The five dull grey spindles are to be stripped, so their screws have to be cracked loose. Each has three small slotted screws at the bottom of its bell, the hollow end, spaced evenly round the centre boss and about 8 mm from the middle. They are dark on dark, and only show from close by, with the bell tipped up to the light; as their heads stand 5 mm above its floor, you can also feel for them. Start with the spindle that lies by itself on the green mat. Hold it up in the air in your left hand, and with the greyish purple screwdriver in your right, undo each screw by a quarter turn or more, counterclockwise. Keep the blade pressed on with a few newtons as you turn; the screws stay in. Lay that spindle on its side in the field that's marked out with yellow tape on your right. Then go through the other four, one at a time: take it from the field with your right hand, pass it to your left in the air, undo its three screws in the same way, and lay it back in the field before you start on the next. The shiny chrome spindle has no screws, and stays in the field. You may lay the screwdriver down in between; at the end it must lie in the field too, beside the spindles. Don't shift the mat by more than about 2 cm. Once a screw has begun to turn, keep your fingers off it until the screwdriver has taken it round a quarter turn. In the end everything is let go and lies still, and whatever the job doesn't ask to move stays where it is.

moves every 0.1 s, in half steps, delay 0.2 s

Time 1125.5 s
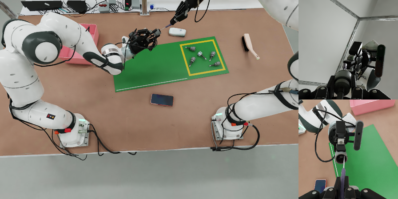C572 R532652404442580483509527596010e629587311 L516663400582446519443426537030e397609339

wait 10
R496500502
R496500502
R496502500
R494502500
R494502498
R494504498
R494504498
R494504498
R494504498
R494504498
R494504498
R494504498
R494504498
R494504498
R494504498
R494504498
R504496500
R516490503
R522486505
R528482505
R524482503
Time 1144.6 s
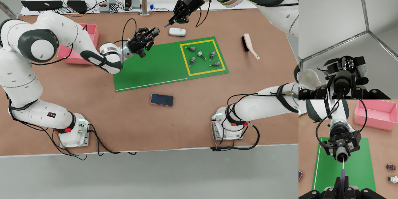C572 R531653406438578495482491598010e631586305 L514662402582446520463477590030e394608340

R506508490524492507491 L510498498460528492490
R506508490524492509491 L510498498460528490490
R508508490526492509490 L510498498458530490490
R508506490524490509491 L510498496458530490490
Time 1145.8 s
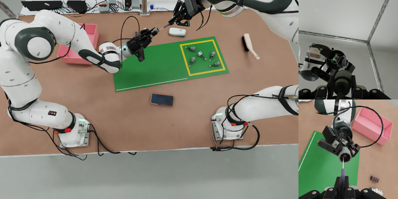C572 R531654405433574504467466588010e633586300 L513662403582447520491524597030e392609341

R508504494504504504491 L514496497494506498490
R508504494504504504491 L512496497494506498490
R510502494504504504491 L512496497494506498490
R512502495504504504491 L512496497494506498490
R520496497504504504491 L512496497494506498490
R526492499504504502491 L512496497494506498490
R532488499504504502490 L512496497494506498490
R538484502504504502490 L512498499494506500490
R542482504504504502490 L510500498494506500490
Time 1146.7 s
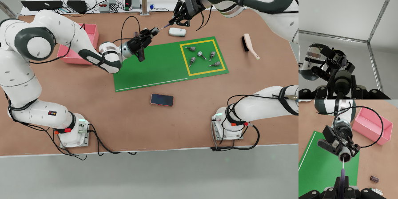C572 R531653405433574504467466588010e633586300 L513662402582447520492524597030e392609341

R544482506504504502490 L508502500494506500490
R544484508506504502490 L506506502494506500490
R544484510506504502490 L504508504494504500490
R558476512504504502490 L502510504494504502490
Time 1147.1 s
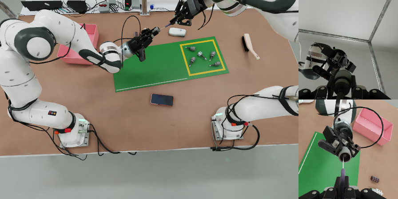C572 R532652405432574503467466588010e634586299 L514660402582446519492523597030e392609341

R571468517 L500512504494504502490
R585462520502502504490 L498514506494504502490
R590460512498498504490 L493514514494500500490
R574496507494492506490 L491512518
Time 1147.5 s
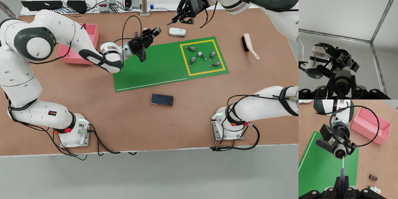C572 R536650407432573504468466588010e635586299 L516660400582446518494523597030e392609341

R554536498488486505490 L491510518
R534560491484486507490 L493504516
R516582495482486509490 L498500510512490502490
R508592494482486509490 L500496504528482507490
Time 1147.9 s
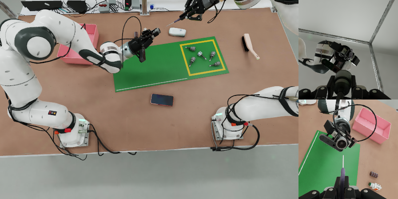C572 R545650409430572499466468589010e636586300 L515662401583447519494525597030e392609342

R504596494484486509490 L504496502540474510490
R506568494488490509490 L504498500536478509490
R506564492488490509491 L504498500538476510490
R504562492486490511491 L504498500542474510490
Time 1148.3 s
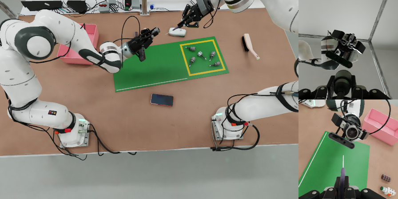C572 R544665410429569489461475589010e633586309 L514662402582447519487515598030e391610343

R504568492484488511491 L504498500548470512490
R506552496488490511491 L506496498540476510490
R504558500488490511491 L506494496540476510490
R502562502486488511491 L506492496544472510490
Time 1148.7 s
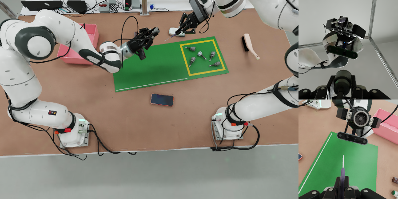C572 R544677409428567480458480588010e629588317 L514663403583447520475496597030e391610343

R500570500483488513491 L506490496550470510490
R502552502488490511491 L504488496540476508490
R502556504488490511491 L502486498540474508490
R502558504486490511491 L502486498544472508490
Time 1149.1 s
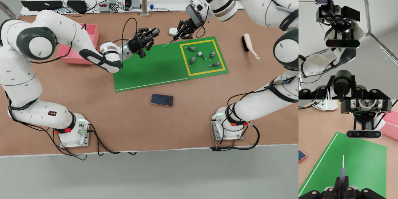C572 R542691409428562471453486587010e625592328 L514663402583448519463474589030e392610342

R500564504483490513491 L500486498548468508490
R502548504487492513491 L500484498540474506490
R502554506487492513491 L502484498540472506490
R500558506485490513491 L502482500544470508490
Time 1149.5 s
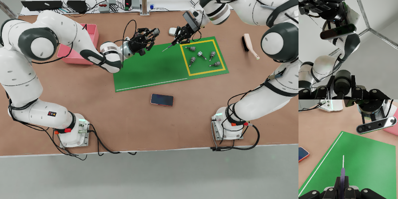C572 R542701409428559464449490586010e622597337 L514664402583448518456458579030e393610342

R498564504483488513491 L502482500548466508490
R498546504487492513491 L500482500538472506490
R498552506487492513491 L500480500538472508490
R498556506485492513491 L500480500542470508490
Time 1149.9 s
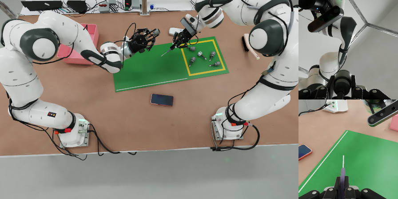C572 R541715409428554455445495583010e619605348 L515664402583448518449440562030e394610342

R498562506483490515491 L498478502548466508490
R498544508487492513491 L498478500540472506490
R500552508487492513491 L498476500542470508490
R500554508488492511491 L498476500548466510490
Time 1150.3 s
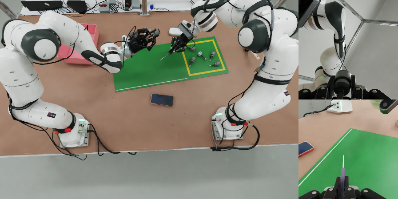C572 R540725409429549450442498581010e616613356 L515665402583448518446429545030e395610341

R502550506490492512491 L498476500550464510490
R504558506492494510491 L498476498558460510490
R508556506496496508491 L498476498560458511490
R510540504498498508491 L498476498552464508490
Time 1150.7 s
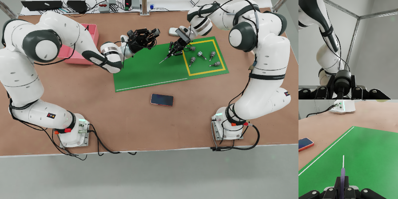C572 R539736410429544445439501579010e615624364 L515665402583448518445419521030e396610341

R510530504498498508491 L500478494536476504490
R510520504500498506491 L500480490522486501490
R508514506 L502480490514492499490
R508510506 L502482488510494498490
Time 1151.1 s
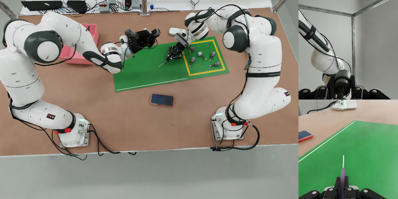C572 R538747409429542443438502578010e613632369 L515665402583448518447415496030e397610340

R508506504e524508511 L502484488510494498490
R510500504e526504509 L500484490508496498490
R512498504 L498486492508496498490
R516498505 L498486494508494498490
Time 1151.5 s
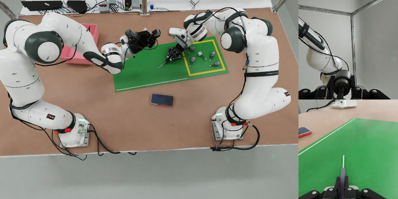C572 R538751410429542443438502578010e613636370 L516664401583447517447415493030e398610340

R518502503 L498486496508494498490
R516504501 L498486494508494498490
R516500501 L498486496506496498490
R516498501 L498488496504496498490
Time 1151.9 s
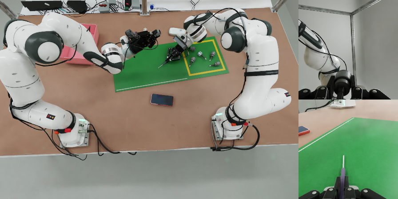C572 R538753410428541443439502579010e614637371 L516664400583447516447415493030e398610340

R516498501 L498488500
R516498499 L498490500
R516498499 L498492500
R516498499 L496496498
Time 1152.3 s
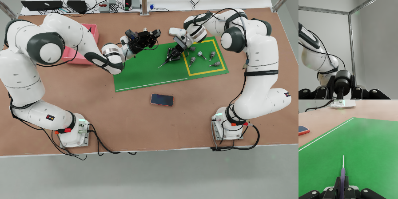C572 R538753410428541443438501579010e615638372 L516663400582445516446416490030e399610339

R514498501 L496502498
R510498498 L496504498
R504498498 L496506498
R500498496 L498504498
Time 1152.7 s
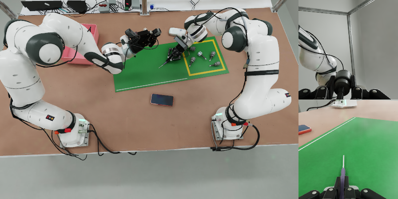C572 R539753410429541443438500578010e616638372 L516662400582445516446416489030e399609338

R498498494
R498498494
R498498494
R498498494
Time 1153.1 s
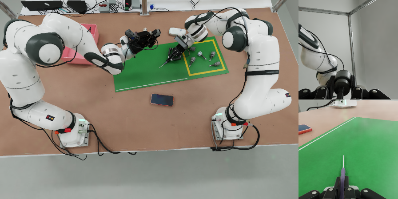C572 R540753411429541443438500578010e616638372 L516663400582446517447416490030e399609338

R498498496
R498498496
R498498496
R500498496
R500498498500502500525
R500498498500502500525
R500498498500502500525
R500498500500502500513
R500496502
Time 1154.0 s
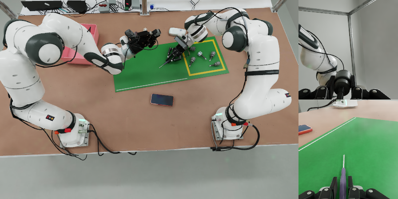C572 R540753410429540443437500578028e616638372 L516663400582446517447416489030e399609338

R500496504
R500496504
R498496504
R498496502
R498496502
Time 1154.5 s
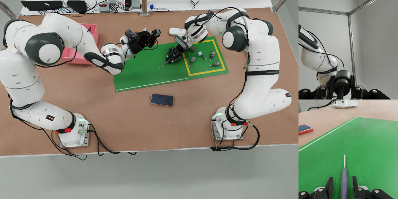C572 R540753410429541443437500578035e616637372 L516663400582446517447416489030e399609338

R498496502
R508452510
R519406519
R519362515498506502526
R518332507496514504526
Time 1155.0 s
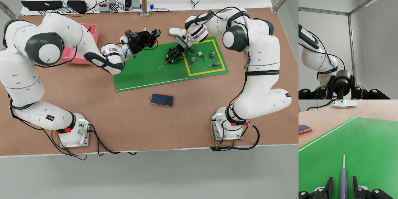C572 R540752411429541443438500578035e617635371 L516663400582446517447416490030e399609338

R508324490494522504524
R501326474492528506511
R496332462490530506500
R492338460490532506500
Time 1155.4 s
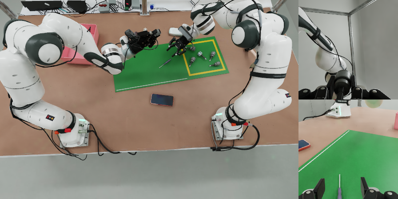C572 R540730414424540449443497582061e619622364 L516663400582446517447416490030e399609338

R490342462492532504500
R488344463492532504500
R487342465492532504500
R487340467492532504500
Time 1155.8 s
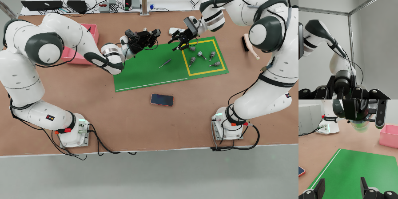C572 R538703409414534462458497591060e624603347 L516663400582446517447416490030e399609338

R477346469492534504500
R467352469492534506500
R451394470494524504500
R443436472494514500500
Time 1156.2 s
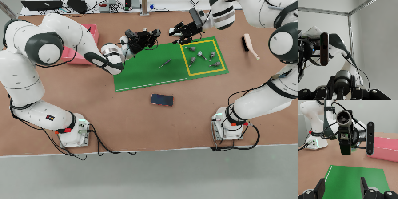C572 R534679406408530476475498597060e627592329 L516663400582446517447416490030e399609338

R441470480494506498500
R454488492
R458494500
R462494506
